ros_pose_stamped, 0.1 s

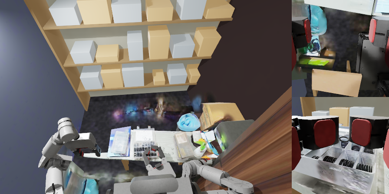R 426 -15 66, 94 33 -4, 33 -94 0, 2. L 376 428 144, -1 0 -100, -4 -100 0, 106. Camera -47 22 1266, 65 -3 -76, -7 -100 -2
right_pose: {position: {x: 0.4264, y: -0.0146, z: 0.0660}, orientation: {x: -0.710, y: -0.122, z: -0.683, w: 0.117}}
right_gripper: {position: 0.0019}
left_pose: {position: {x: 0.3764, y: 0.4276, z: 0.1443}, orientation: {x: -1.000, y: 0.020, z: 0.006, w: 0.001}}
left_gripper: {position: 0.1060}

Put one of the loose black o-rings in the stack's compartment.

right_pose: {position: {x: 0.4305, y: 0.0095, z: 0.0714}, orientation: {x: -0.714, y: -0.124, z: -0.678, w: 0.122}}
right_gripper: {position: 0.0000}
left_pose: {position: {x: 0.3763, y: 0.4276, z: 0.1443}, orientation: {x: -1.000, y: 0.020, z: 0.006, w: 0.001}}
